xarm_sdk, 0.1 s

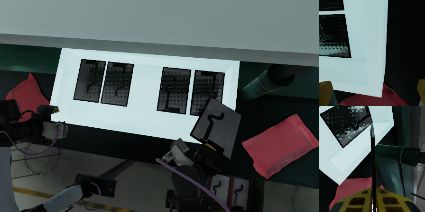R 281 -239 303, 70 -30 -64, 58 -28 77, 3. L 286 348 202, 20 -1 -98, -98 2 -20, 93. Camera 331 -149 840, 11 13 -99, 12 -99 -12
right.set_servo_cartesian([280.9, -239.0, 303.5, 130.1, -1.5, 65.6])
right.set_gripper_position(28)
left.set_servo_cartesian([286.5, 348.4, 202.2, -168.6, -0.3, -90.9])
left.set_gripper_position(836)

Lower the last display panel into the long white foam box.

right.set_servo_cartesian([282.9, -205.7, 298.4, 130.8, 0.4, 65.6])
right.set_gripper_position(0)
left.set_servo_cartesian([286.4, 348.4, 202.2, -168.5, -0.2, -90.9])
left.set_gripper_position(848)
